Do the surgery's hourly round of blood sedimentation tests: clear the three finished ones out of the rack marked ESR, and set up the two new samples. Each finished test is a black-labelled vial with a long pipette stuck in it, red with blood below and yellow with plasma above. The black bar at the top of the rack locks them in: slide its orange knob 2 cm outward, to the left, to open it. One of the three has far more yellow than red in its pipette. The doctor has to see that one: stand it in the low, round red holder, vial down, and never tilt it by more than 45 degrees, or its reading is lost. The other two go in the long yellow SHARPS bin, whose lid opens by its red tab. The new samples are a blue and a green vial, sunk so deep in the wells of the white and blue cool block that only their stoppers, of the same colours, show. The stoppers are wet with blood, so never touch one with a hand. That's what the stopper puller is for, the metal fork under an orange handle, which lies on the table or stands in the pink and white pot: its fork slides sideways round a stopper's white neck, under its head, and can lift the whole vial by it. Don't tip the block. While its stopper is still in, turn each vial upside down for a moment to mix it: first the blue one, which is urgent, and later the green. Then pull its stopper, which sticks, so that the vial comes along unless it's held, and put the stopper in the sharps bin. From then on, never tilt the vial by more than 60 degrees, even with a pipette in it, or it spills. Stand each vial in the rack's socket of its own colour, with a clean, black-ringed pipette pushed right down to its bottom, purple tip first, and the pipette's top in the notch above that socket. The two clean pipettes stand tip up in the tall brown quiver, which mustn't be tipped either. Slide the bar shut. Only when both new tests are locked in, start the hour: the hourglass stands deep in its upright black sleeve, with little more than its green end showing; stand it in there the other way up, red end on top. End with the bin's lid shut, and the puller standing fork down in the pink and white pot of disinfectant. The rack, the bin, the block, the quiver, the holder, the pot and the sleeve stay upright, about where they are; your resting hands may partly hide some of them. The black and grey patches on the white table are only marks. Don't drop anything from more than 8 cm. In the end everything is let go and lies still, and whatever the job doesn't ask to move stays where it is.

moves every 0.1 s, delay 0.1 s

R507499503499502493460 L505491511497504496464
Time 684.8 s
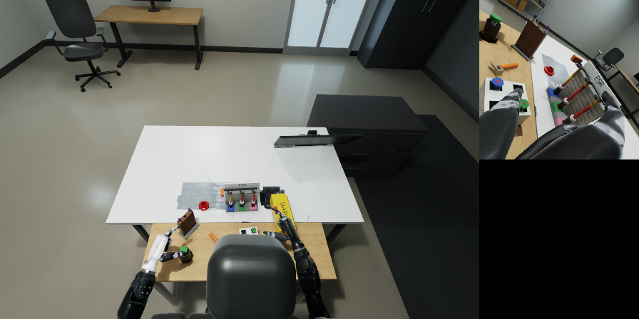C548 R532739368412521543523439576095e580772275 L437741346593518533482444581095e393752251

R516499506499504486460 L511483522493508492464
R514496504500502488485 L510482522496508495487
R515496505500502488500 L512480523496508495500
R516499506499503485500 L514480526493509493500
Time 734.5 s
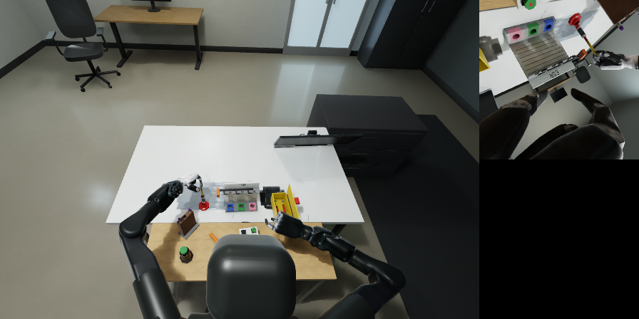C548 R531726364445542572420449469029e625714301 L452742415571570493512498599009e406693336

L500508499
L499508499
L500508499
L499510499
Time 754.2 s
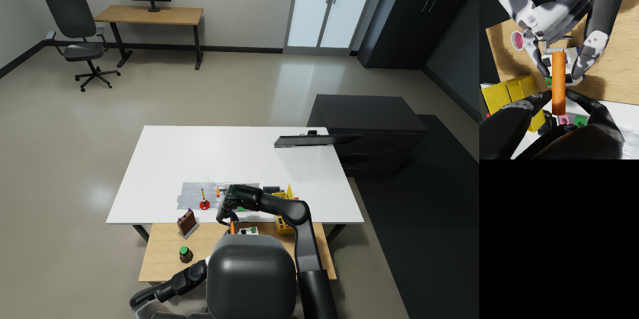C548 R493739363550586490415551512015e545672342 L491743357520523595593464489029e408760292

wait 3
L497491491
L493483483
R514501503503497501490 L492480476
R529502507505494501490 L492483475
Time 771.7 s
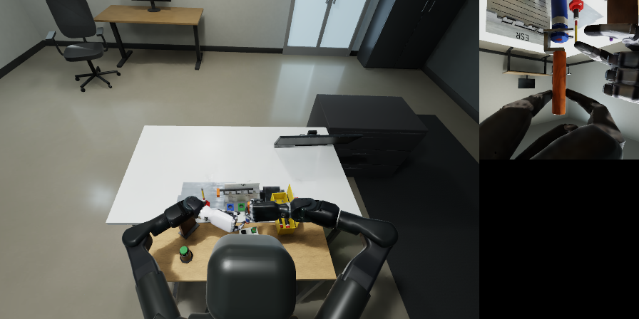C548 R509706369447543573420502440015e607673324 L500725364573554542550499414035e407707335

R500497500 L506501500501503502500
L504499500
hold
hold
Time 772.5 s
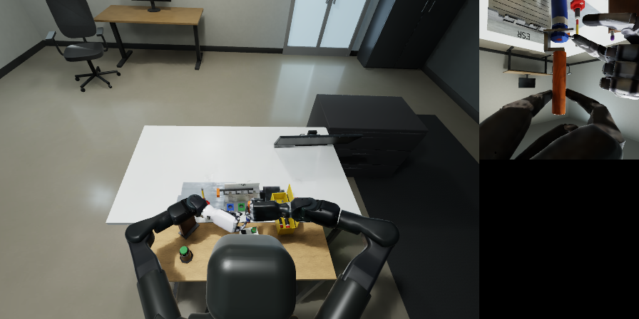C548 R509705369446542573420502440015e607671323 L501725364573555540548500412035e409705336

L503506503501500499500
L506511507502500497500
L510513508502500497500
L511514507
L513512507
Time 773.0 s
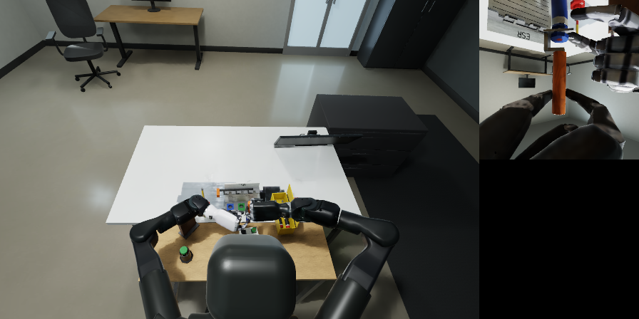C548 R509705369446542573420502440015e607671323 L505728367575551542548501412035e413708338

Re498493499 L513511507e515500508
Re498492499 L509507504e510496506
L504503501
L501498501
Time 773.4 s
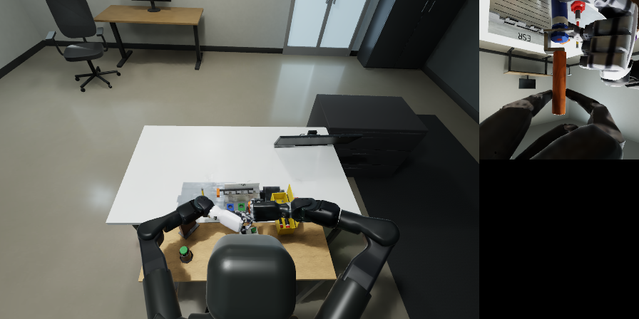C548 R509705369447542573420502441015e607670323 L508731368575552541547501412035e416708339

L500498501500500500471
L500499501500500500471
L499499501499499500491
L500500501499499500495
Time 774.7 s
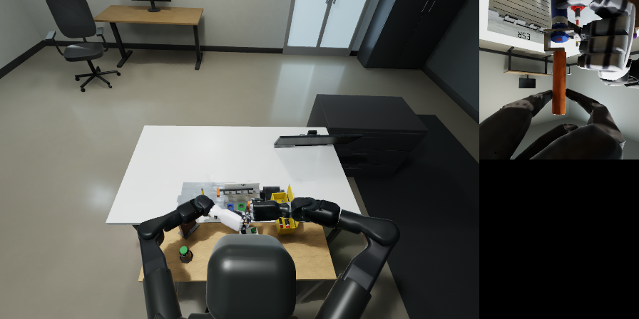C548 R509705369447542573420502441015e606669323 L508731368575552541548501412019e417708340

R499492500 L500503501
R499490501 L500504501
R500488501500500501490 L500505501
R500487501 L499505501
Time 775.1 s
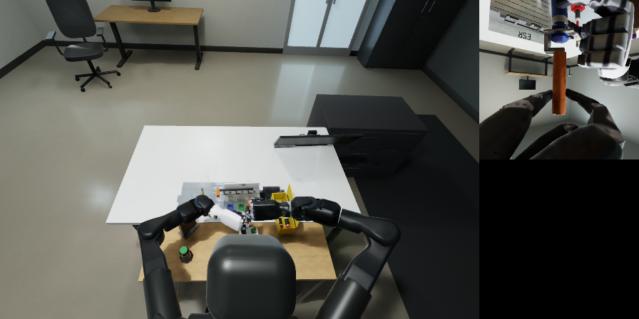C548 R509703368447543573420501441015e606667322 L508731368576551541547500412019e417708340

R501488501 L499504501
R502492502e499489496 Le500494501
R501495501e499490497 Le500494501
R501497502
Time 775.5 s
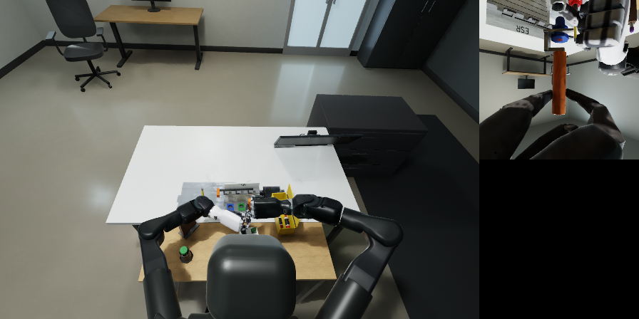C548 R509699369446542573420500440015e606665322 L508734368575553540547500412019e417708340

L501497501
L500498501
hold
hold
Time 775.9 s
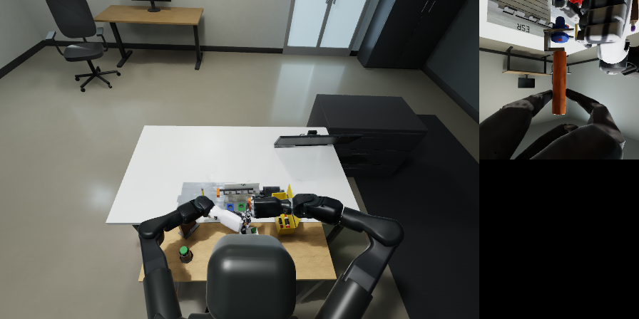C548 R509699369446542573420501440015e606664321 L508732369575552541547501412019e417708340

hold
hold
hold
R507499504498501502490
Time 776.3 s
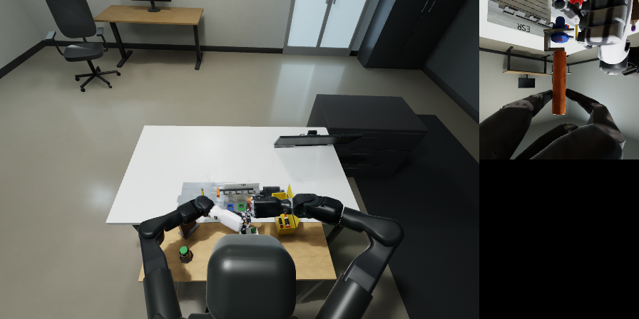C548 R509699369446542573420501440015e606664321 L508732368575552541547501412019e417707340

R513499508495500504490
R522499515493502506490
R526501519493504506490
R530508520496509504490
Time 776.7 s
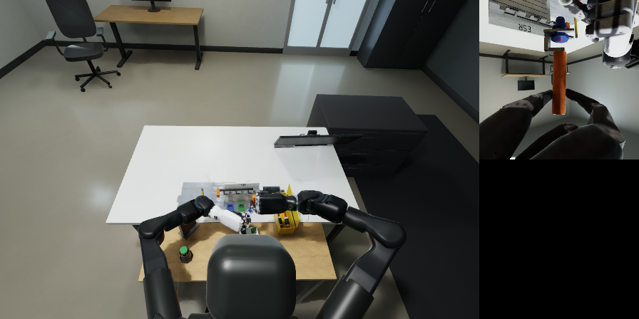C548 R515697373443543571420491441015e609666319 L508732369575552541547501412019e417707340

R532514520498513502490
R531516518499514500490
R530519517499514500490 L498505503500494500490
R530521517499514500490 L495509507500489500490
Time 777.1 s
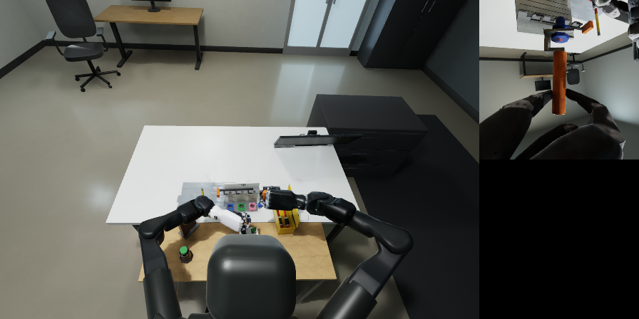C548 R527700380455541579411489455015e614669316 L508732370573551544551501414019e416708339

R531525517499514500490 L492512506499488500490
R530527516499514499490 L491513505499488500490
R528529515499513499490 L492513505499489501490
R527529514499512500490 L493513505499489501490
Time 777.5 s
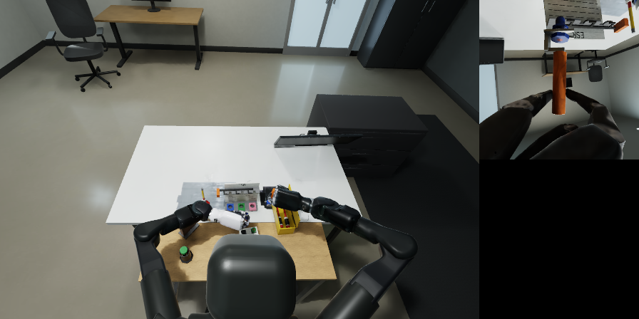C548 R538708386470541586405489472015e618673313 L506736373565552556565500424019e412710337

R519522509499508500490 L495510503500493501490
R519524509498508499490 L495510502499493501490
R521527512499510499490 L494510506499490501490
R523531514499512500490 L493512506499488500490
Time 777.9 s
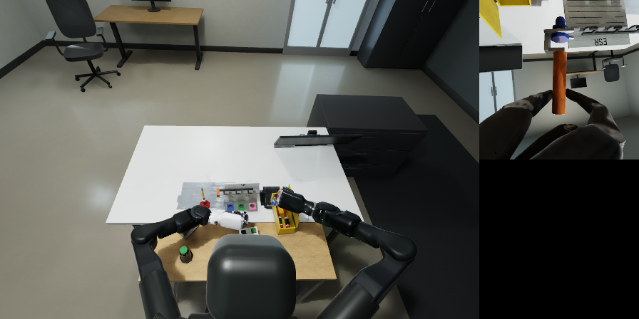C548 R545716390480541589402488483015e620678312 L504739376557552564575500434019e410712336

R516525509498508500490e505521499 L495509503500493500490
R515527507498507499490e505524499 L495510502500493501490
R518531510499509500490 L495510505500490501490
R521535512499510500490 L494512505499489500490e496515492
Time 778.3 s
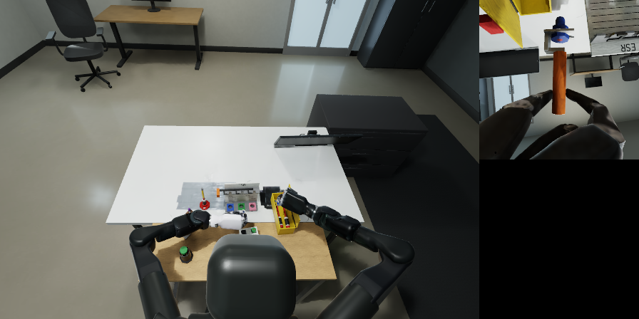C548 R553724395491540591401488496015e621684312 L502742379547553571583500445019e409714334

R513528506498506500490 L496509502499493500490e497513494
R511528506498506500490e502526499 L496510502499492500490
R514531509499508499490e502532499 L496511505500490501490
R518538510498510500490 L496512505499489501490
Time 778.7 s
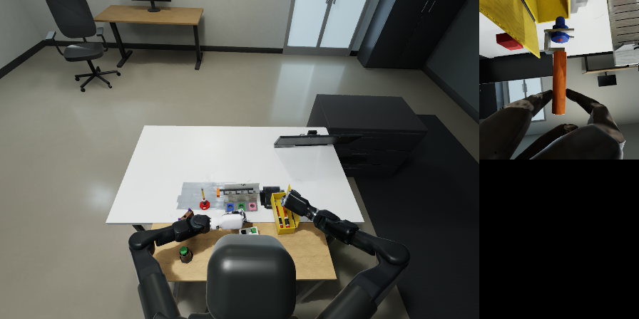C548 R559732399500539592401488505015e621691312 L500745381537552577590499457019e408718332

R509542504497507494490 L495515506499486501490
R498538501497504488490 L494516508499484501490
R486530499499501484490e489518511 L494518508498483500490
R479523499500498482490e486517513 L495518509499483500490
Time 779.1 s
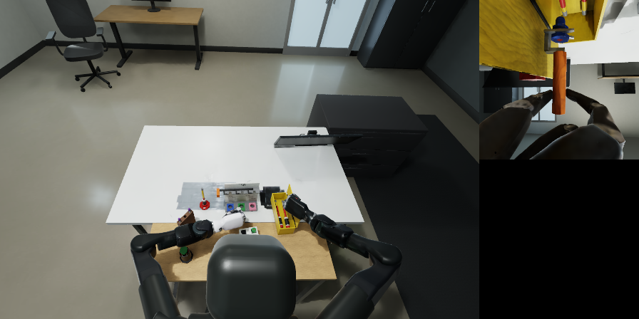C548 R564747400515541590401506514015e619698314 L497750386518554582598499479019e409723331

R477521498499499483490 L495518509499483500490
R479521498499499482490 L495518509499483500490
R478514498500498481490 L494517509499482500490
R477507500501498481490 L495517509499482500490
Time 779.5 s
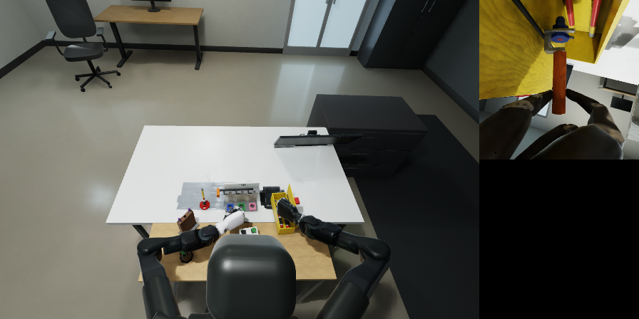C548 R559754400526537589406531514015e614700320 L494756391496554584600499505019e414730330

R477504500501498480490 L495517510499483500490
R477502500501498480490 L496517510499483500490
R477501501501498481490 L495516511499482500490
R477500501501497481490 L496516511499482500490
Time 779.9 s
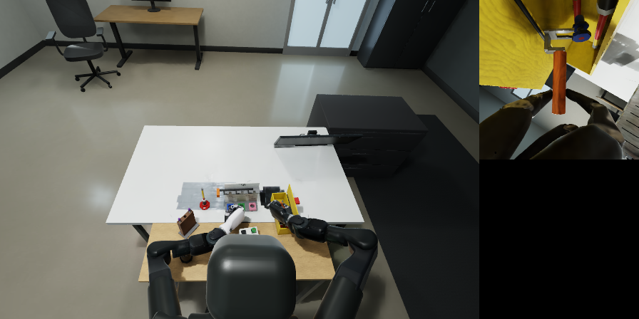C548 R554757400535530589418556514015e604698328 L491762396474555579595501531019e422737330

R477501501501498480490 L496516511499482500490e529522496
R477502501501498480490 L496515511499482499490e531521496
R481500501501498488490e466482517 L495517514499482499490
R486499501501498497490e477480511 L495517518499483500490
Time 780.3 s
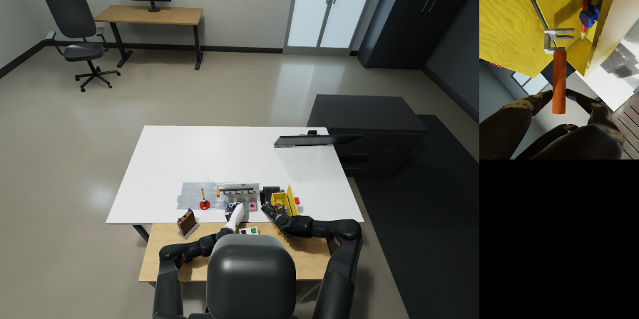C548 R548759399540523589433574511015e595695335 L489768401455556569584501554019e433743329

R497483503502498507490 L497511523500490500490
R505472502501499516490 L501505527500496500490
R515469501500501520490 L501499518
R521470501500502519490 L500496508
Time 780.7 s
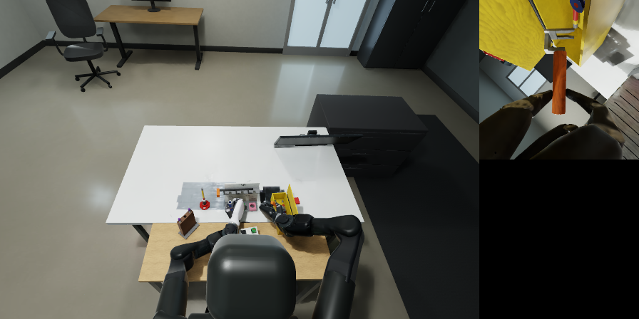C548 R547752400534528590422561510015e597689333 L487772410447556564578502563019e441745330

R516476499500500516490 L501498501
R511482496499498514490 L502499500e502506496
R501491491497493512490 Le502506495
R496495489497490511490 L501501499
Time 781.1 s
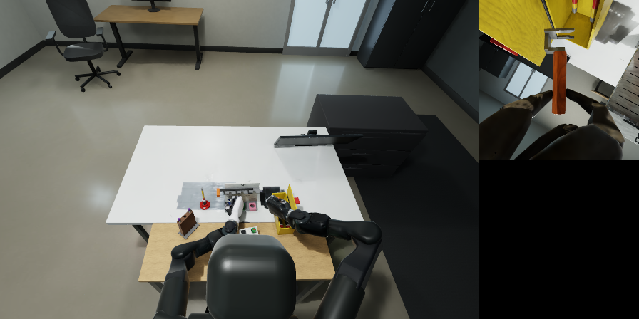C548 R549744398522535591410544505015e607686327 L488770411448556564578500563019e442744330

R491498487496488511490 L500503499
R489500486496487510490
R488501485496486510490
R487501485496485510490
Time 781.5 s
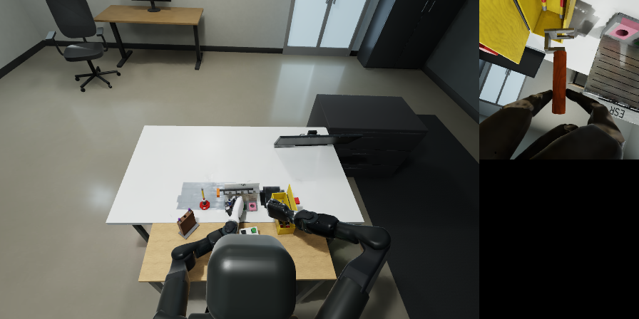C548 R542743392497542591406529483015e611687323 L488771410448556564578501563019e442745330

R486502484496485510490
R484502484497485510490
R483503484497485510490
R482504484496485510490
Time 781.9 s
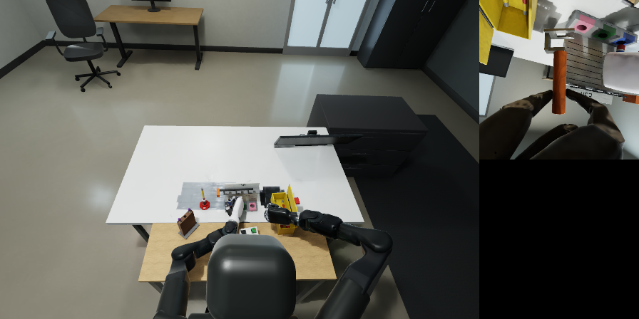C548 R535743386470543585409514461015e613690322 L488771410448556564578501563019e442745329

R482506485496487509490
R483507486497489507490
R485508488497491506490
R490506493498495504490
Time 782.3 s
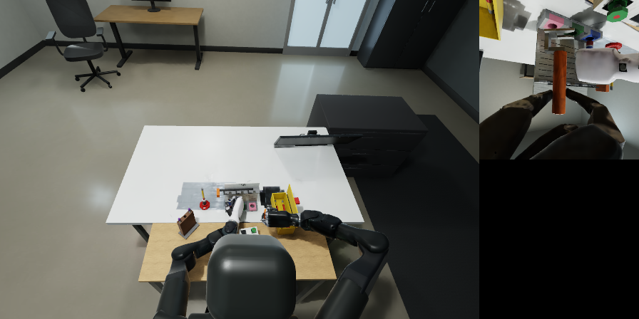C548 R530744381453542577416504447015e612694322 L488771411448556564578501563019e443745329

R493508496499498502490 Le501504497
R494509496e499515500 Le501505496
R493509495500498501490e499515499
R494510495
